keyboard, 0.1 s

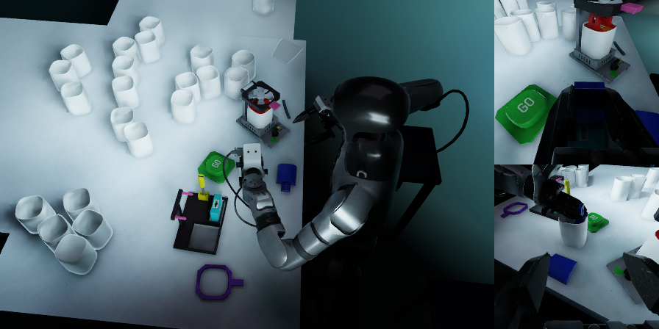R 165 953 766, -87 37 -32, -34 1 94, 79. L 15 991 713, -4 34 94, 100 -1 5, 28. Camera 1090, 0 83 56, 100 0 0

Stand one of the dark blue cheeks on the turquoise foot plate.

L> x12
